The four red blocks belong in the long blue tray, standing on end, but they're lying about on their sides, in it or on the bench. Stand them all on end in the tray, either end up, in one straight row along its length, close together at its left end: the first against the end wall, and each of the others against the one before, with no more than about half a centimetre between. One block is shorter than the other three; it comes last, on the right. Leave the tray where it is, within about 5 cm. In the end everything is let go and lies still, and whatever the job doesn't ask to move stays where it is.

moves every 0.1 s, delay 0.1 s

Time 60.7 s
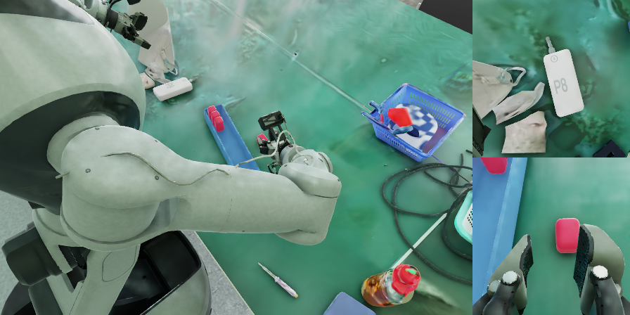C555 R521694410459542581589500545037e523611309 L424651487578559522526501403121e348636404

R508507497498498499500
R508507498
R505505499
R503506499498499499500
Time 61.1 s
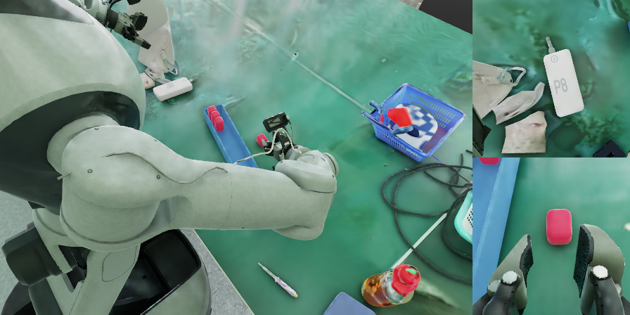C555 R523696409458543580589500546037e522612311 L424651487578559522526501403121e348636404

R503507500
R504506500
R502507500499499499500
R501508501
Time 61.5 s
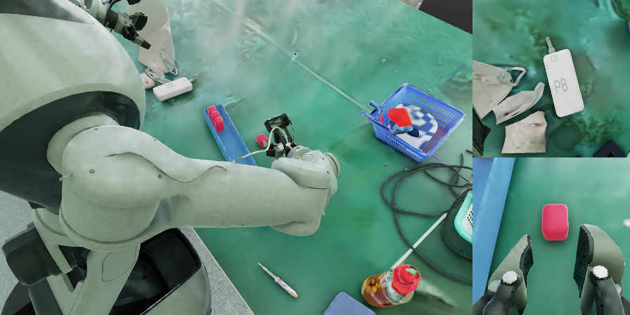C555 R525698410457545579588500547037e521613313 L424651487578559522526501403121e348636404

R500507502498499499500
R500505501
R501502500
R501502499
